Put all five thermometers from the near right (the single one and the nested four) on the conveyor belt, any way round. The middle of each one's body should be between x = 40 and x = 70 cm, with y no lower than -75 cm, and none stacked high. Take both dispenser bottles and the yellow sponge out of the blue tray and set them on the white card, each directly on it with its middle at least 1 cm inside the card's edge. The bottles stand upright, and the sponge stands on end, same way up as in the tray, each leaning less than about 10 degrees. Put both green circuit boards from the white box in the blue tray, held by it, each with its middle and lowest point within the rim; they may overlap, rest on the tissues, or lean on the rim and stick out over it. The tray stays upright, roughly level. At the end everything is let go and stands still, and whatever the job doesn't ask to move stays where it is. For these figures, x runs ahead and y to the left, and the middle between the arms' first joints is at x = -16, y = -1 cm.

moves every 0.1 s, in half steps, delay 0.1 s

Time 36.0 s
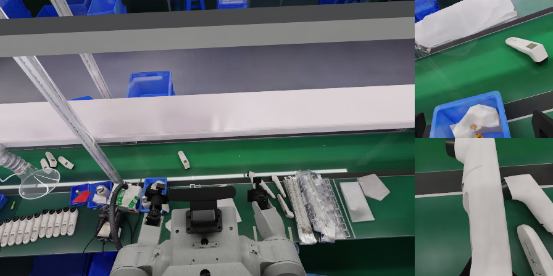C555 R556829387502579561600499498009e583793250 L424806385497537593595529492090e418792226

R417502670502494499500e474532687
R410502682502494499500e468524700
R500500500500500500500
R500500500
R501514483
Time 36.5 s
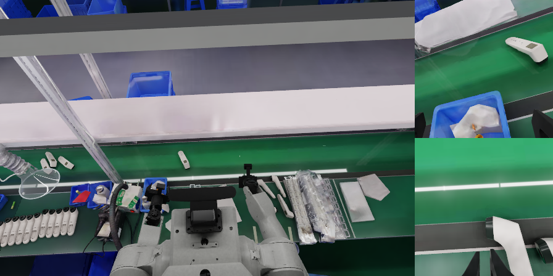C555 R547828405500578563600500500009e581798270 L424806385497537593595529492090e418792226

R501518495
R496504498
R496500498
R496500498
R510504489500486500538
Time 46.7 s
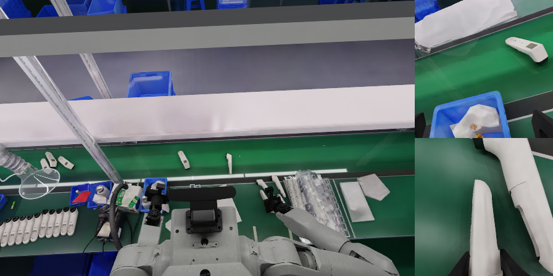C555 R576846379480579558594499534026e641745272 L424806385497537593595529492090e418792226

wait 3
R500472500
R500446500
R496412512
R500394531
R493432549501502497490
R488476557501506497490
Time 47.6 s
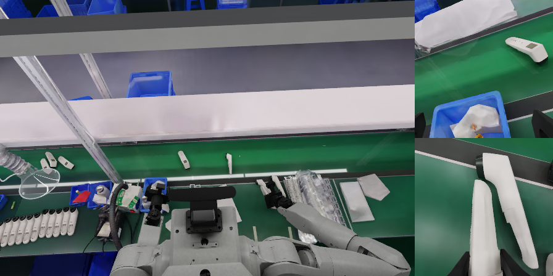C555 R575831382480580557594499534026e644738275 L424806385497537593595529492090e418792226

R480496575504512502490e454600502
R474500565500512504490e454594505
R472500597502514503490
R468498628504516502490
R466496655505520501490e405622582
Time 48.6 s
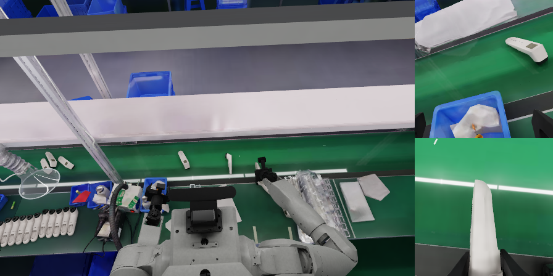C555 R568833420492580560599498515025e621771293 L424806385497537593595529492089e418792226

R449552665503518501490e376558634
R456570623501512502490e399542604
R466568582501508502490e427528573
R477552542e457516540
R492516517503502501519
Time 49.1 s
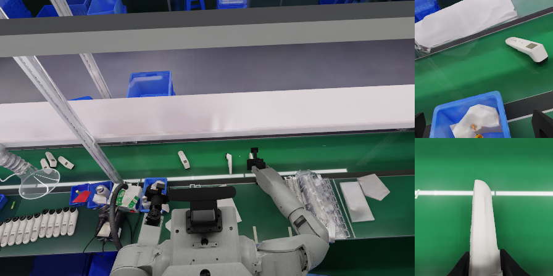C555 R560845443497580560600499506025e604780311 L424806385497537593595529492089e418792226

R507504503500502500519
R511500503502502499515
R508500502
R507500500
R505500501
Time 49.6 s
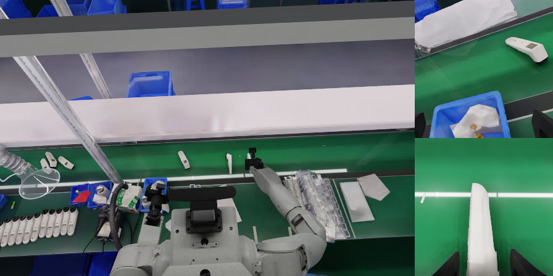C555 R559847444497579561600499506042e602781312 L424806385497537593595529492089e418792226

R505500501
hold
hold
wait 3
R499474498
R499448498
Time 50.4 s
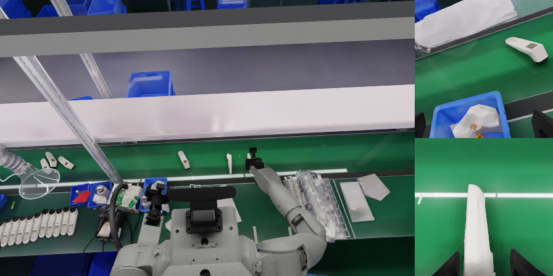C555 R560846444498579561600498506042e603781312 L424806385497537593595529492089e418792226

R501416497
R500402493
R515428456501486502500
R525464419501472502500e607428449
R551502377496464498500e635400425
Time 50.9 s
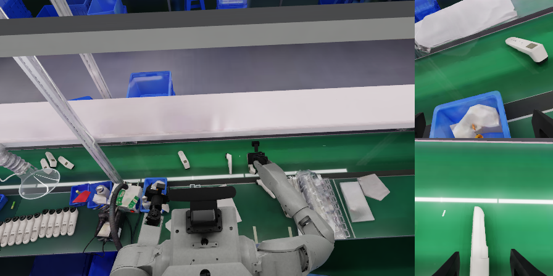C555 R561826442493577563599500510042e610776309 L424806385497537593595529492089e418792226

R563516349495458496500e642376413
R563506335496452498500e644354405
R564502332498450497500e634344409
R557504348498456497500e614358421
R556508342496454498500e605350426
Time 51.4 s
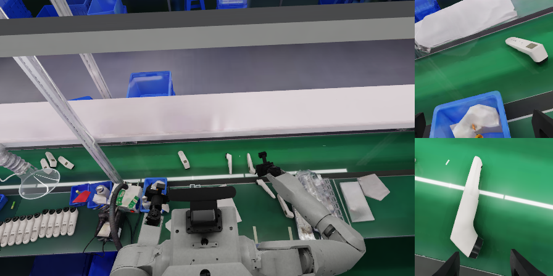C555 R570827423481577560595499530042e630759297 L424806385497537593595529492089e418792226

R542508369496462498500e579376445
R545508370495462496500e571370452
R534506402495472496500e550402467
R529506421496480498500e536418478
R523506439496486498500
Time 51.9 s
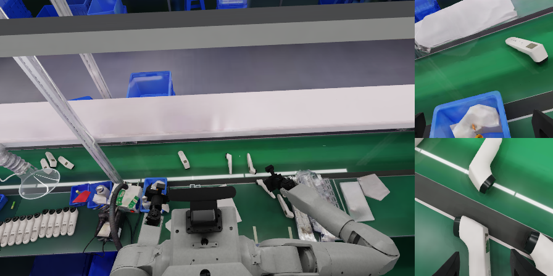C555 R576827403469578555587499550042e643739288 L424806385497537593595529492089e418792226

R512506467497492499500
R501502486
R497504495
R495504496
R495504496
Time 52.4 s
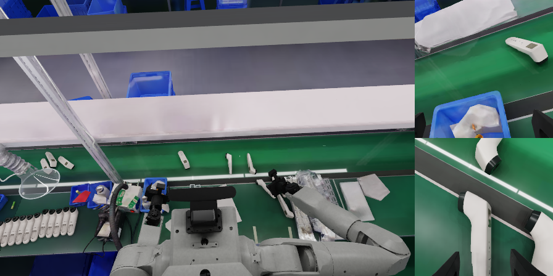C555 R580828395467579552583499555042e646731286 L424806385497537593595529492089e418792226

R495504496
R495504496
R496502498
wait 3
R491516508
R483534515
R482548513
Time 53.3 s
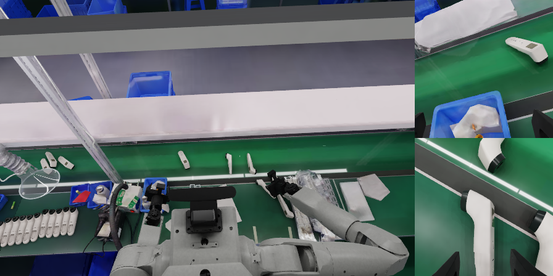C555 R579830395467579551583499556042e646733286 L424806385497537593595529492089e418792226

R485546514
R495542515
R497542514
R497538511
R495536510
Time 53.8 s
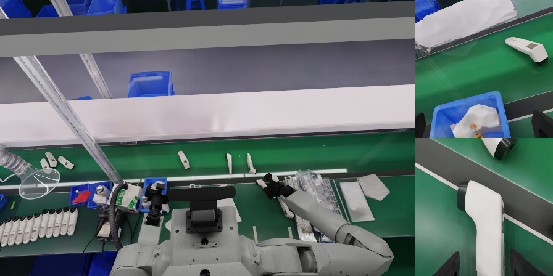C555 R576843397467580550583499556042e641745286 L424806385497537593595529492089e418792226

R496520509503500501468
R500504507502502499468
R500496504500500500481
R500496504500500500486
R500496504500500500486
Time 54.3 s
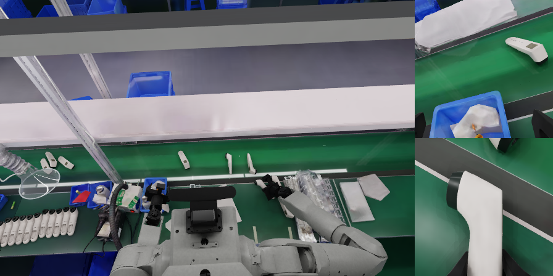C555 R575847397466579551583499556025e638749287 L424806385497537593595529492089e418792226

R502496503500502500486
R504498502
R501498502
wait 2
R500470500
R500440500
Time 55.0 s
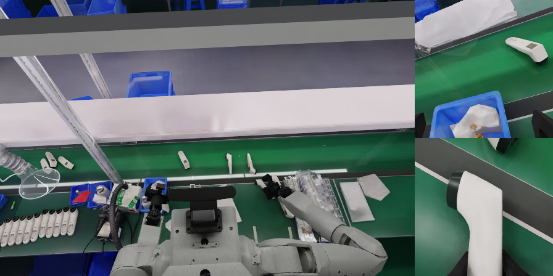C555 R575846397467580550583500555025e639749287 L424806385497537593595529492089e418792226

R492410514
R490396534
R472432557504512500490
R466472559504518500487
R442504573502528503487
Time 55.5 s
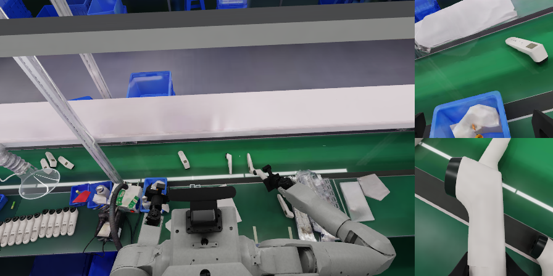C555 R573828405471580553586497551020e640744290 L424806385497537593595529492089e418792226

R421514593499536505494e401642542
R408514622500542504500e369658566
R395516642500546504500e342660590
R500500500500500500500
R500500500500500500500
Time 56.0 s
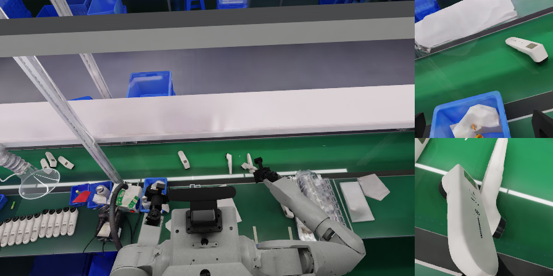C555 R562831418480579558594499535009e628763295 L424806385497537593595529492089e418792226

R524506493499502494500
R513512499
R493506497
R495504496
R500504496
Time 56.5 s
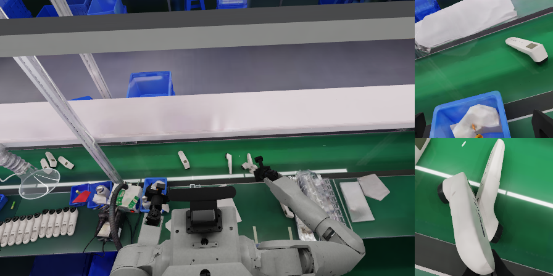C555 R564830418482579558594497534009e628763296 L424806385497537593595529492089e418792226

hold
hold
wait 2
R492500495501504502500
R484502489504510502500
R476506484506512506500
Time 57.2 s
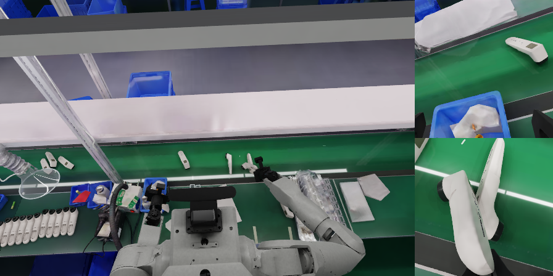C555 R564830418483579559595496532009e628763295 L424806385497537593595529492089e418792226

R470512478504510507500
R476514477506512506500
R479512480510516505500
R479516480512516504500
R478522476512514504500
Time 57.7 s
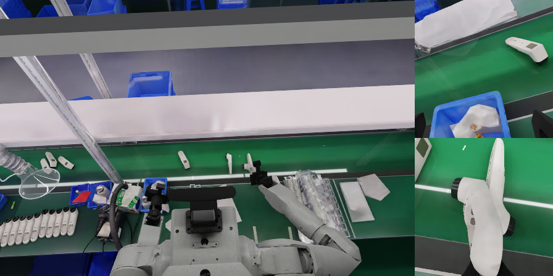C555 R559832414488573567598498520009e624769289 L424806385497537593595529492089e418792226

R482522478514510503500
R489524481514506503500
R492522484514506503500
R495522484513508502500
R497520488507504500500
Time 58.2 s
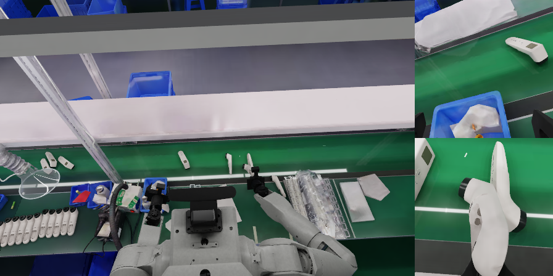C555 R556835411491563577599499512010e621773283 L424806385497537593595529492089e418792226

R498514492
hold
hold
R502498503
hold
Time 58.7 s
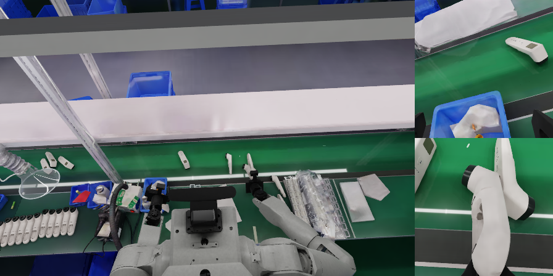C555 R555839408492562578599499511010e619775280 L424806385497537593595529492089e418792226

R496506498504506500500
R492514491507510500500
R483520487505510501500
R481524484504510502500
R484524486505510501500
R484522486504508502500
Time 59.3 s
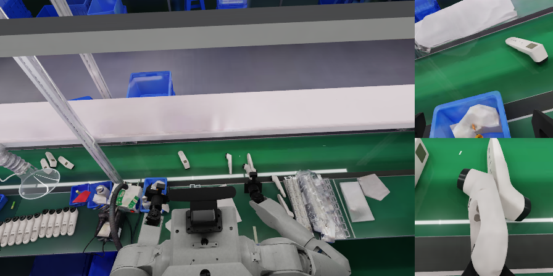C555 R554840409499556583600499502010e616778279 L424806385497537593595529492089e418792226

R487522487503508501500
R489520490503508501500
R490514492501506502537
R494508494500502500537
R496504498500500500523
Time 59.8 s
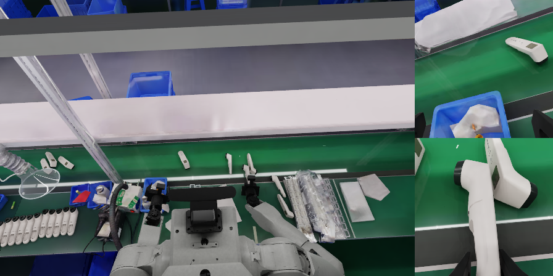C555 R552844407503554584600499496023e611782277 L424806385497537593595529492089e418792226

R499502498500500500505
hold
hold
R496502498
hold
